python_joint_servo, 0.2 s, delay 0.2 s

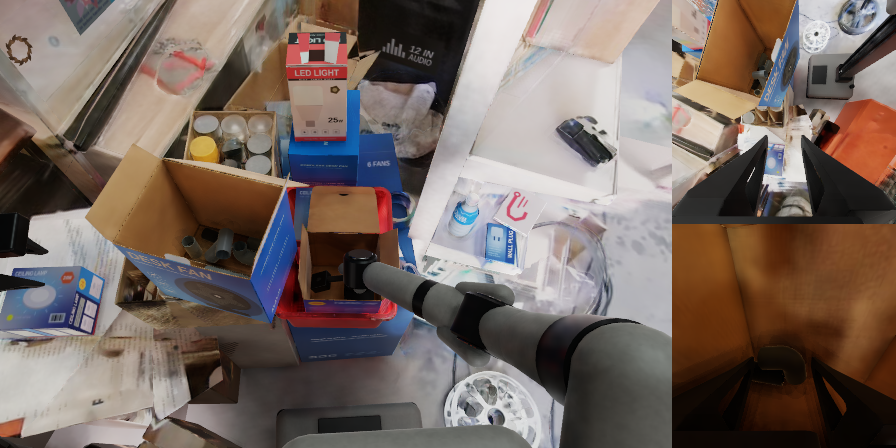R joints -21 0 -58 -51 -35 44 -58, 372 -24 31, -19 -2 -98, 98 -9 -19, 69. L joints -94 103 -91 -92 28 -26 -75, 275 419 526, 18 -41 -89, -98 -6 -17, 40. Camera 44 49 1023, 48 -3 -87, -5 -100 0
right.servo_j([-0.373, -0.004, -1.011, -0.896, -0.609, 0.766, -1.016])
right.gripper.move(0.069)
left.servo_j([-1.634, 1.793, -1.591, -1.612, 0.489, -0.447, -1.307])
left.gripper.move(0.040)

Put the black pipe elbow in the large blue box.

right.servo_j([-0.373, -0.011, -1.006, -0.884, -0.616, 0.760, -1.016])
right.gripper.move(0.046)
